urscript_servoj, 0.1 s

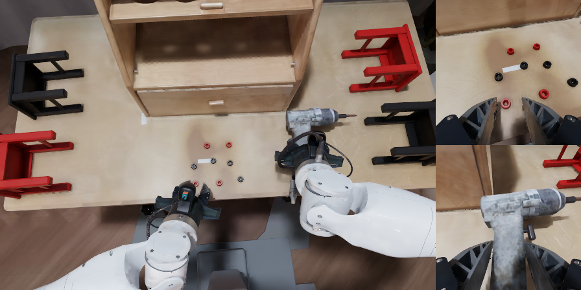R joints -44 -25 2 -126 97 -2 -68, 398 -222 54, 67 -13 -73, -16 -99 2, 41. L joints 76 -42 -19 -128 -68 20 64, 307 56 30, 65 -19 -74, -27 -96 1, 34. Camera 191 2 771, 29 -1 -96, -8 -100 -1
servoj([-0.7643, -0.4406, 0.0405, -2.1911, 1.6893, -0.0353, -1.1928]) # right
rq_move(136) # right
servoj([1.3338, -0.7400, -0.3239, -2.2339, -1.1868, 0.3434, 1.1120]) # left
rq_move(157) # left

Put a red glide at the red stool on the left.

servoj([-0.7733, -0.4691, 0.0371, -2.1491, 1.7063, -0.0410, -1.1797]) # right
rq_move(255) # right
servoj([1.3316, -0.7419, -0.3231, -2.2113, -1.1899, 0.3451, 1.0997]) # left
rq_move(160) # left
